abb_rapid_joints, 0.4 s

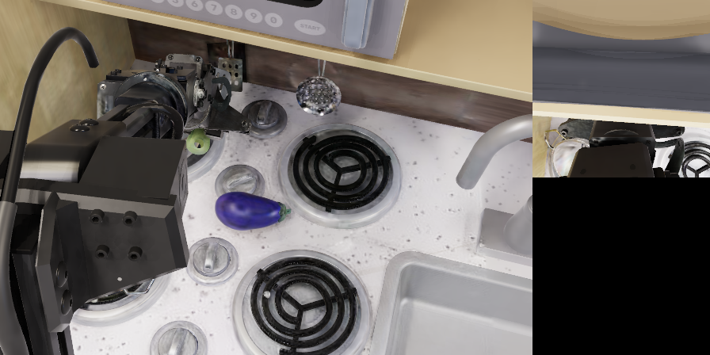R joints 11 21 18 2 19 8, 404 72 107, 50 8 -86, 4 -100 -7, 19. Camera 3 -97 648, 54 14 -83, 25 -97 0
MoveAbsJ [11.1,20.9,18.3,1.9,19.1,7.9], vmax, fine, tool0;
g_MoveTo 18.6;

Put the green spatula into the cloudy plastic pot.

MoveAbsJ [18.3,25.7,13.3,-10.3,15.1,14.8], vmax, fine, tool0;
g_MoveTo 3.2;
